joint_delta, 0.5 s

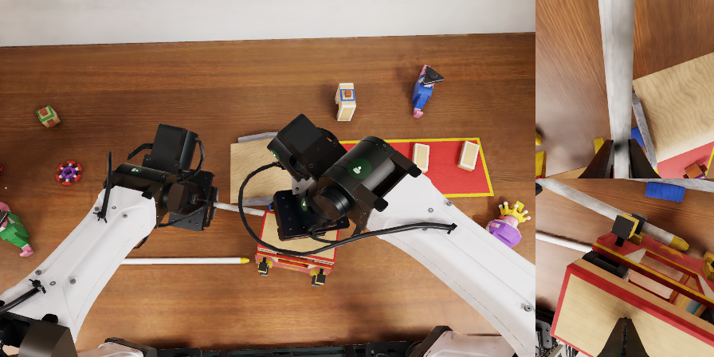R joints 41 89 80 -69 -10 33, 221 -17 193, 2 26 -97, 16 -95 -25, 0. L joints -17 87 54 -41 13 -93, 290 128 95, 19 -31 -93, 94 -21 26, 10. Camera 66 30 793, 36 -1 -93, -3 -100 0

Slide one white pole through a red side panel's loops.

R498500480501505497500 L470503497513492468490
